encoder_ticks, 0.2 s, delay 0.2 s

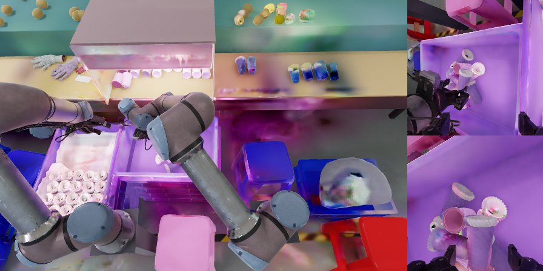R joints 128 -28 69 -113 -99 64, 482 193 -162, -14 -32 -94, 37 86 -35, 71. L joints 108 -60 115 -134 -128 24, 479 426 -4, 4 -63 -77, 5 77 -63, 88. Camera -150 -45 937, 51 -1 -86, -6 -100 -2
3506,1731,2828,765,922,2774,71,3272,1369,3356,529,596,2327,88

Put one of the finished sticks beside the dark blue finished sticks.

3497,1771,2861,694,921,2765,71,3272,1369,3356,529,595,2327,88
